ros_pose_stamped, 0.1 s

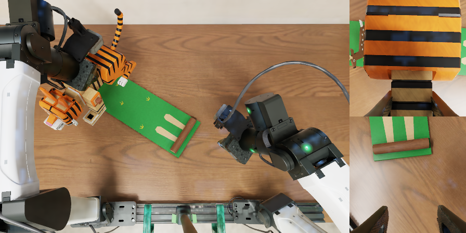R 203 -112 200, 28 37 -89, 77 -63 -2, 46. L 352 248 288, 35 -16 -92, -48 -88 -3, 31. Camera 65 33 784, 33 -1 -95, -1 -100 0
right_pose: {position: {x: 0.2034, y: -0.1117, z: 0.2004}, orientation: {x: -0.879, y: -0.414, z: -0.210, w: 0.111}}
right_gripper: {position: 0.0463}
left_pose: {position: {x: 0.3524, y: 0.2484, z: 0.2880}, orientation: {x: 0.949, y: -0.248, z: 0.192, w: 0.033}}
left_gripper: {position: 0.0313}

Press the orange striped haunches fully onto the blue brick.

right_pose: {position: {x: 0.1990, y: -0.0960, z: 0.1905}, orientation: {x: -0.849, y: -0.465, z: -0.218, w: 0.122}}
right_gripper: {position: 0.0459}
left_pose: {position: {x: 0.3604, y: 0.2178, z: 0.2724}, orientation: {x: 0.869, y: -0.465, z: 0.169, w: 0.025}}
left_gripper: {position: 0.0000}
